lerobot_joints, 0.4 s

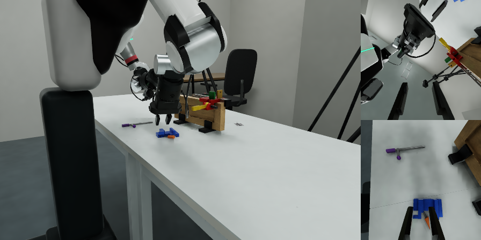R joints -33 -42 62 -119 -27 54 -92, 161 -2 66, 11 64 -76, 98 -18 -1, 30. L joints -53 60 -89 -67 20 -83 -154, 245 130 218, -9 -99 -4, 75 -4 -66, 44. Camera -296 -916 328, 49 83 -25, 86 -51 0
{"right_j1.pos": -32.7, "right_j2.pos": -42.2, "right_j3.pos": 61.9, "right_j4.pos": -118.6, "right_j5.pos": -27.0, "right_j6.pos": 53.8, "right_j7.pos": -91.7, "right_grip.pos": 60, "left_j1.pos": -53.4, "left_j2.pos": 60.2, "left_j3.pos": -89.0, "left_j4.pos": -66.6, "left_j5.pos": 19.6, "left_j6.pos": -82.8, "left_j7.pos": -154.4, "left_grip.pos": 89}

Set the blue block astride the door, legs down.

{"right_j1.pos": -32.8, "right_j2.pos": -38.0, "right_j3.pos": 63.5, "right_j4.pos": -110.5, "right_j5.pos": -24.9, "right_j6.pos": 50.0, "right_j7.pos": -93.2, "right_grip.pos": 61, "left_j1.pos": -53.5, "left_j2.pos": 60.2, "left_j3.pos": -89.0, "left_j4.pos": -66.6, "left_j5.pos": 19.6, "left_j6.pos": -82.8, "left_j7.pos": -154.4, "left_grip.pos": 89}
